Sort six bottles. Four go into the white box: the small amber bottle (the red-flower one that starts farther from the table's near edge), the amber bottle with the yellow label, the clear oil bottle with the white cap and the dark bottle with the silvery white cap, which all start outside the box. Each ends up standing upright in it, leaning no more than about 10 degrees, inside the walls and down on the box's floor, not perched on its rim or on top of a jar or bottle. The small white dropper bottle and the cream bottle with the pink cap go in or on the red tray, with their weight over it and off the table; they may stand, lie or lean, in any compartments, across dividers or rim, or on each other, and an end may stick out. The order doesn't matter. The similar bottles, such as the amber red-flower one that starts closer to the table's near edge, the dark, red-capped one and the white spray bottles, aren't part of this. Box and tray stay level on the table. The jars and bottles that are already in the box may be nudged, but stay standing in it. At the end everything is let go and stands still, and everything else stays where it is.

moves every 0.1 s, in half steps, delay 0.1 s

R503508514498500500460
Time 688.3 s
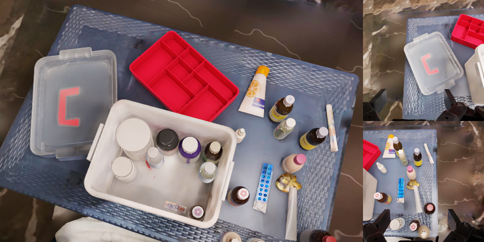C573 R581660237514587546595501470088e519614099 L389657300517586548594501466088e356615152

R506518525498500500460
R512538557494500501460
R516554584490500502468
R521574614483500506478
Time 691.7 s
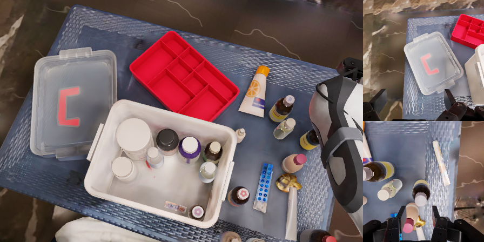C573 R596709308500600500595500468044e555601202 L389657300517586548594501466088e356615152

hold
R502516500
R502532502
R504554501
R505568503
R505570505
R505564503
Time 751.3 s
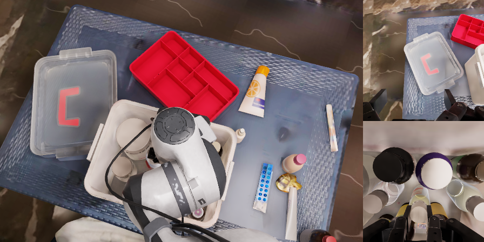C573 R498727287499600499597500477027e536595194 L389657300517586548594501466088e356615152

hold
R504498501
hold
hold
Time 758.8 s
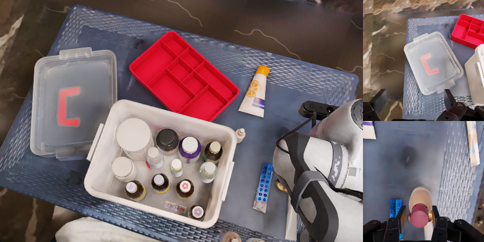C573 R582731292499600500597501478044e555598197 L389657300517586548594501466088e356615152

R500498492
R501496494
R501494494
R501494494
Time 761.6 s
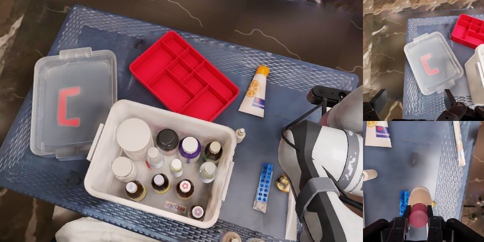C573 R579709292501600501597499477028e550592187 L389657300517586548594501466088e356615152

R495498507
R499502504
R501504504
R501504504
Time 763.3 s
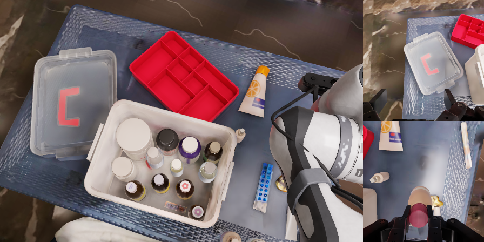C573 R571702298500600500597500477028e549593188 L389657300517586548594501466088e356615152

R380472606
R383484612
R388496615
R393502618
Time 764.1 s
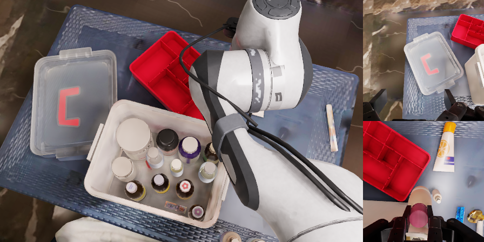C573 R532696326498600500597502477028e543604208 L389657300517586548594501466088e356615152

R453590576
R472610559
R491614543
R504612536
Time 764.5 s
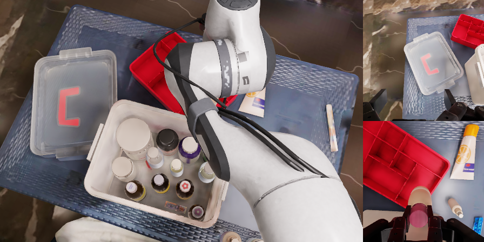C573 R522708334498600498597501477028e540614219 L389657300517586548594501466088e356615152

R510598528505500495490
R513584522505500495490
R512568518505500495490
R512556516505500495490
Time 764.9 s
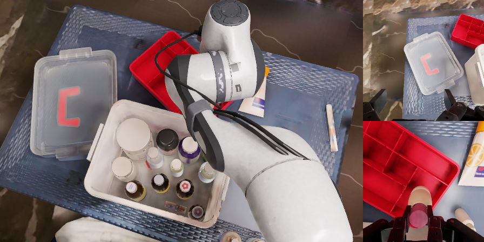C573 R521723336498600497597502477028e540621224 L389657300517586548594501466088e356615152

R511542514505500495490
R511534512505500495490
R513522512505500495490
R513514512507500494490
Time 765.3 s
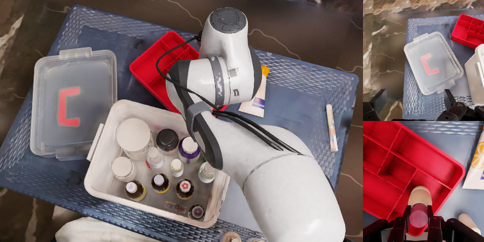C573 R521729337497600497597502476028e540623225 L389657300517586548594501466088e356615152

R513508512507500494490
R512508510505498495490
R514508507505498493490
R513508505505498493490
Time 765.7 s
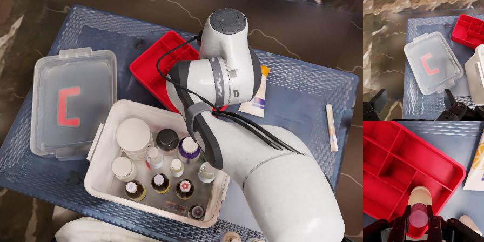C573 R521729337497600498597502476028e540624226 L389657300517586548594501466088e356615152

R511508506505498493490
R511508506505500495490
R513508505505500495490
R513508505505500495490
R513508505503498495490
R513508505503498495490
R513508505503498495490
R513508505503498495516
R513508505503498495516
R511508506503498495516
R507506503503500497509
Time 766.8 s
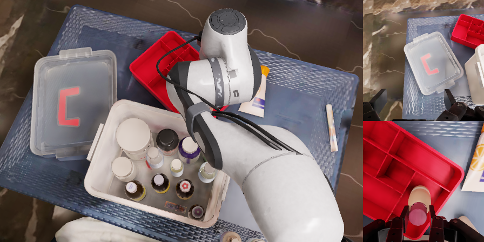C573 R522729338499600499597501477039e540624226 L389657300517586548594501466088e356615152

R502490502
R500472500
R503446495
R506420490498504498500
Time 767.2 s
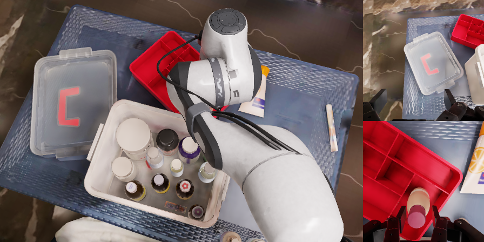C573 R522729339499600500597501477044e540623225 L389657300517586548594501466088e356615152

R522416469494512499500
R538424449490518502500
R562452419487530505500
R581480392482540510500
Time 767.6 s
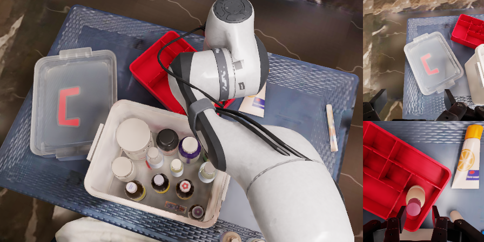C573 R526718338500600499596500472044e540619223 L389657300517586548594501466088e356615152

R586502379480542511500
R583512375482542510500
R565510387486534509500
R548506400489526506500
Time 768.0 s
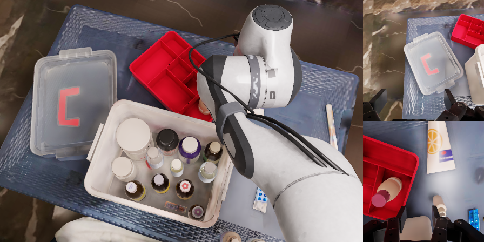C573 R540719326496600492589499454044e545613217 L389657300517586548594501466088e356615152

R526500423493518506500
R513498440497512505500
R499494459499508504500
R494494471501506504500
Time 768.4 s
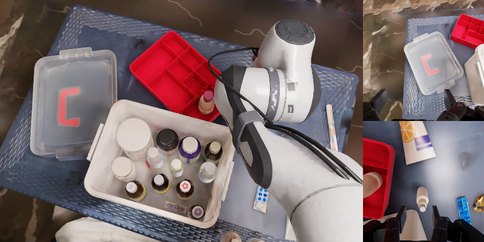C573 R546721317495599488585498447044e547609213 L389657300517586548594501466088e356615152

R491492479501504506500
R492492481501504506500
R492492483501504506500
R494492483
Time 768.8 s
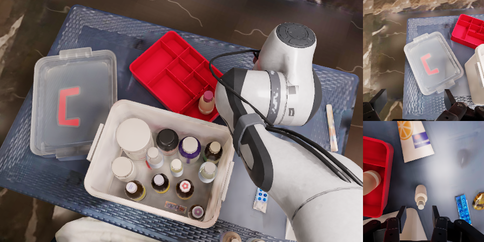C573 R546721315494599487584498446044e547608212 L389657300517586548594501466088e356615152

R495492485
R495492485
R493492485
R493492485
R493492485
R495492487
R495494489
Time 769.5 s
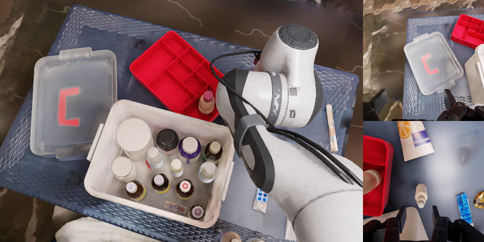C573 R546720315493599488583499445044e547607212 L389657300517586548594501466088e356615152

R496496493
R495500497
R496502499
R496502501
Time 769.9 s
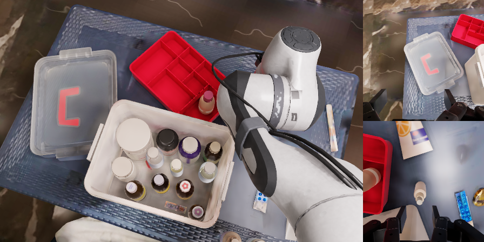C573 R546719313492599488583500444044e547606210 L389657300517586548594501466088e356615152

R496502501
R497500503
R497500503
R497500503
R497500503
R497500503
R497500503
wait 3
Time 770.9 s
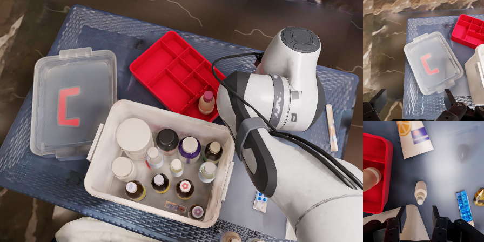C573 R545720313492599488583500444044e547606210 L389657300517586548594501466088e356615152

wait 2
R498518498
R497536497
R494562491
R494582489
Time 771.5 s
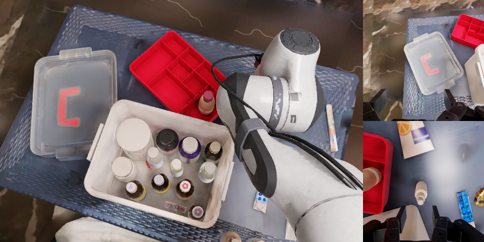C573 R545721313492599489583500444044e547606211 L389657300517586548594501466088e356615152

R494584491
R494578493
R495558497
R496542499
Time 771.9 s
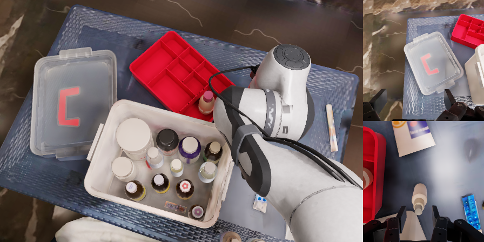C573 R544732311491599488583501444044e548609213 L389657300517586548594501466088e356615152

R496524501
R498514502
R498508502
R498508502
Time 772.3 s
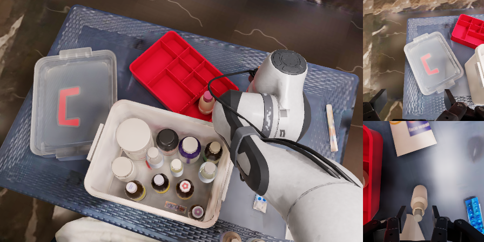C573 R544735311491599488583501444044e548610214 L389657300517586548594501466088e356615152

R498508502
R498508502
R498508502
R498508502
R500508502
R500506502
R503502503
R505500503
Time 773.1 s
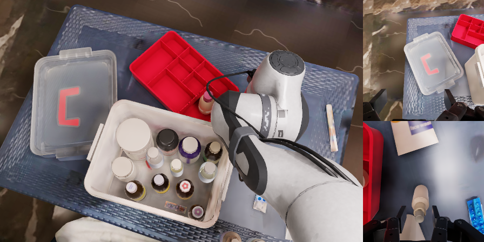C573 R543736311491599488583501444044e548610214 L389657300517586548594501466088e356615152

R505498503
R505498503
R505498503
R505498503
R505498503
R505498503
R505498503502498498460
R505498503500498498460
R502498502500500498460
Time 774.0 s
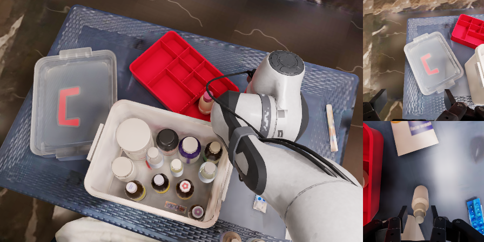C573 R543736311491599488583501445036e547610214 L389657300517586548594501466088e356615152

R502498502500500498469
R502498500500500498477
R504498499500500498478
R504480499500500498478
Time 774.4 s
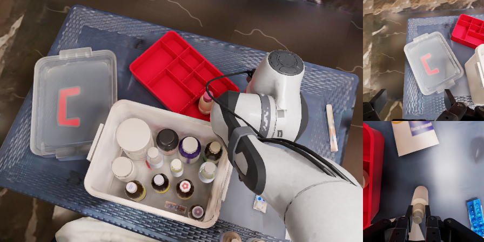C573 R543736311492599489584501445022e547610214 L389657300517586548594501466088e356615152

R504462499
R502420500
R501384496
R493366495
R483364498
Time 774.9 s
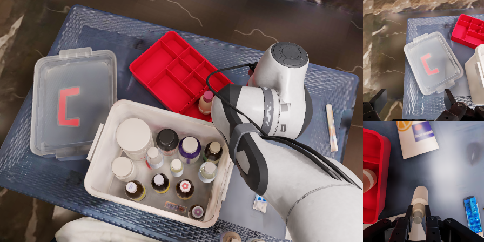C573 R544728313492599490584501445022e547608212 L389657300517586548594501466088e356615152

R477396497
R473428498
R478464495494504501490
R486486491494506501490
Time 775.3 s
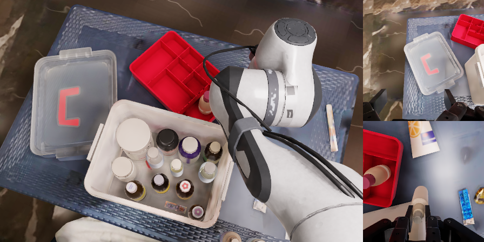C573 R541712315493599491585501447022e545604208 L389657300517586548594501466088e356615152

R494496489494506501490
R496496491494506501490
R496496491494506501490
R496496491496506501490
R496496493496506501490
R496496493496506501490
R496496493496506501490
R496496493496506501490
R496496493496506501490
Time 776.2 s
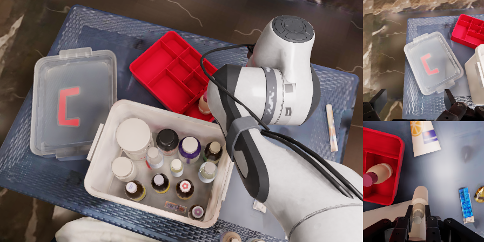C573 R541711315493599490585501447022e545604208 L389657300517586548594501466088e356615152

R496496493496506501490
R497496495
R495496497
R496498499
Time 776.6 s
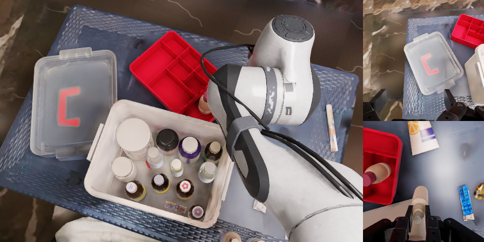C573 R541711314493599489584500446022e545604208 L389657300517586548594501466088e356615152

R496498499
R498498498
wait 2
R489488506
R478478513
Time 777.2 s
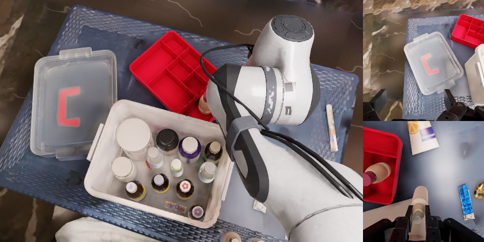C573 R540711314493599489584499445022e545604208 L389657300517586548594501466088e356615152

R452462531
R429454548
R402452568
R385458584
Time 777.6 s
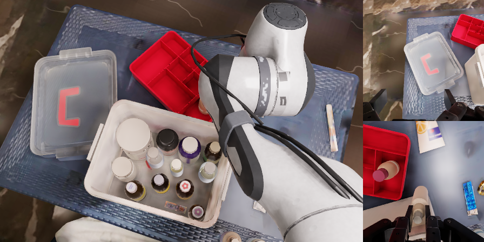C573 R534705317492599489583500445022e543605209 L389657300517586548594501466088e356615152

R376474597
R377490603
R389518602
R401538599
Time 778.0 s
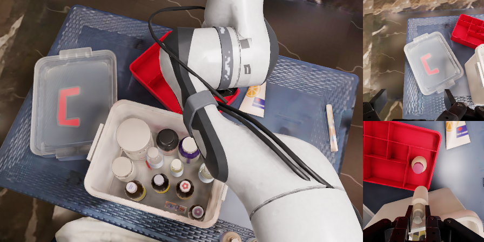C573 R514698327491599488584501445022e537613217 L389657300517586548594501466088e356615152

R421570589
R437592579
R460610562
R476618548
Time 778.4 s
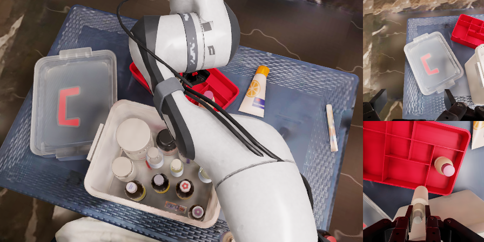C573 R500706337491599487584501445022e531629228 L389657300517586548594501466088e356615152

R491612535
R499604531
R504588526505500497490
R505578521505500497490
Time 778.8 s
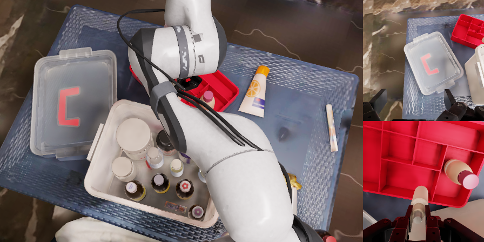C573 R498723340491599486583500445022e529640233 L389657300517586548594501466088e356615152

R506564519507500496490
R506556517507498496490
R507544515505498495490
R508536508505498495490
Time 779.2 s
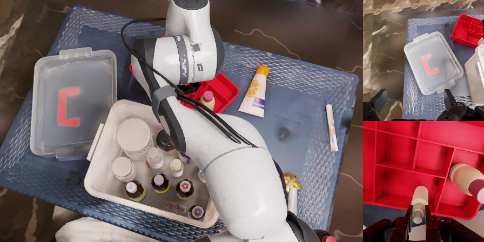C573 R497731341490599486583501444022e529644234 L389657300517586548594501466088e356615152

R508524510505498495490
R508516510505498495490
R508512508505498495490
R508512508505498495490
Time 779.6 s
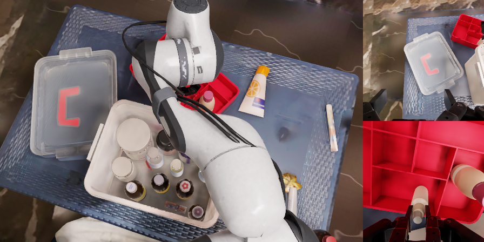C573 R497734341490599486583501444022e529645235 L389657300517586548594501466088e356615152

R508512508505498495490
R508512508505498495490
R508512508505498495490
R506512507503498495490
R502510502
R502506500
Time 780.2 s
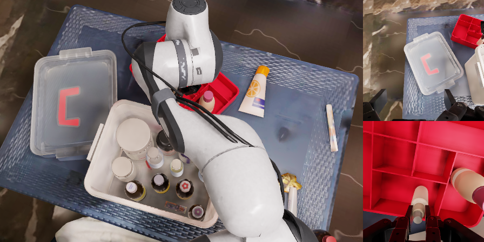C573 R498735342492599488583500444022e529646235 L389657300517586548594501466088e356615152

hold
hold
hold
R502500502502498500522
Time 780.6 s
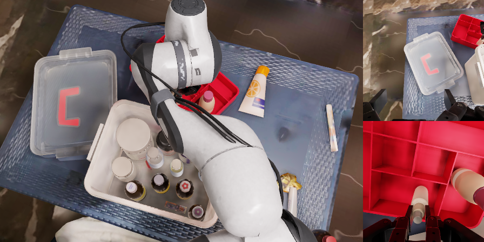C573 R498735342492599488583500444022e528646235 L389657300517586548594501466088e356615152

R502500500500498500522
R502500498500498500522
R502498498500498500514
R502486498500498500506
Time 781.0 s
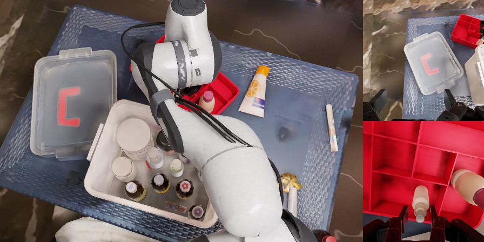C573 R498735342492599488583500444041e528646235 L389657300517586548594501466088e356615152

R502472498
R502440498
R501412496
R501392494
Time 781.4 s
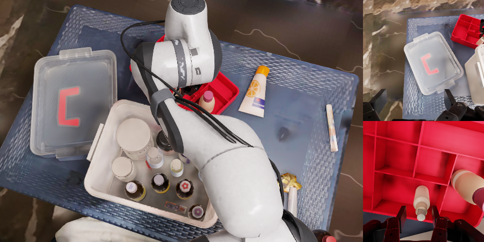C573 R498733343492599489583501444044e528645234 L389657300517586548594501466088e356615152

R502386489
R499400488
R499416488
R499442488
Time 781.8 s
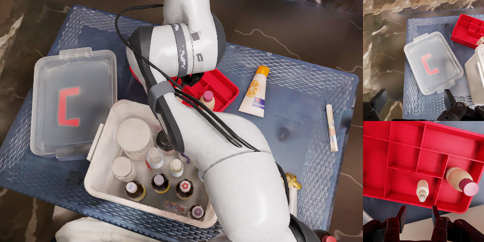C573 R498718344493599490584501445044e528641233 L389657300517586548594501466088e356615152

R500458490
R498476490
R498484490
R498490492
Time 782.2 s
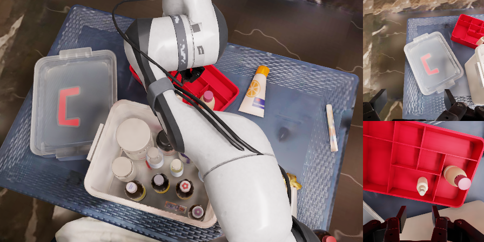C573 R498712343493599490584501445044e528640233 L389657300517586548594501466088e356615152

R498492492
R498492492
R498492492
R498492492
R498492492
R498492492
R498492492
R499494494
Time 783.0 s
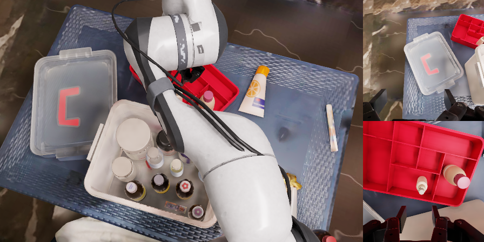C573 R498712343493599489584500445044e528640233 L389657300517586548594501466088e356615152

R498496498
hold
hold
R496504501
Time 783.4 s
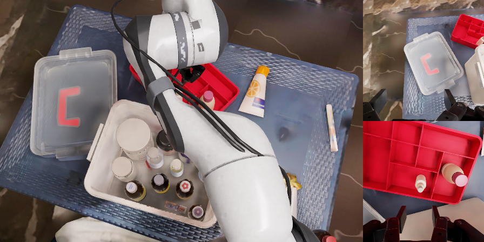C573 R499710342493599489584500445044e528640233 L389657300517586548594501466088e356615152

R496506501
R497506503
R498504502
R498502502
hold
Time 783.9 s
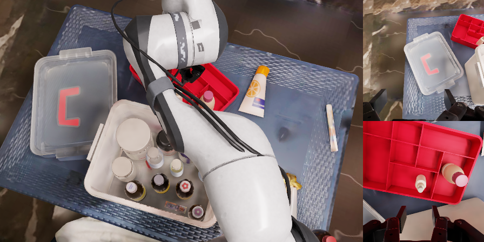C573 R499711342493599488584499445044e528641233 L389657300517586548594501466088e356615152

hold
hold
R496502501
hold
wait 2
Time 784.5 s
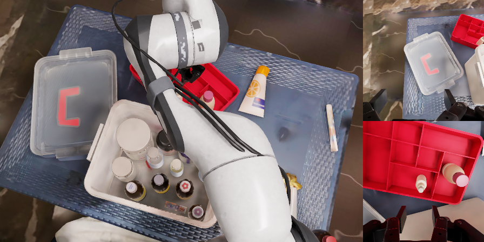C573 R498711342493599488584500445044e528641233 L389657300517586548594501466088e356615152

hold
hold
hold
hold
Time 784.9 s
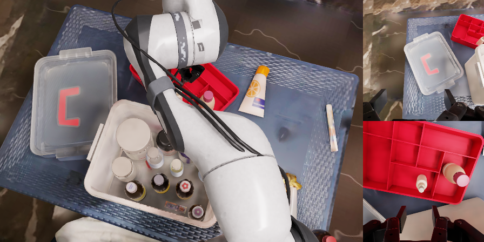C573 R498711342492599488584500445044e528641233 L389657300517586548594501466088e356615152

hold
hold
hold
hold
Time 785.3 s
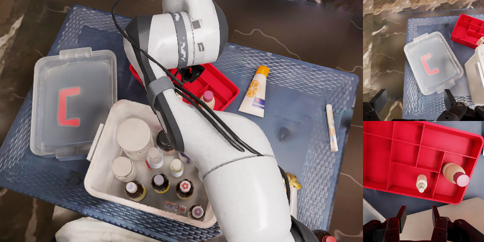C573 R498711342492599488584500445044e528641233 L389657300517586548594501466088e356615152

done
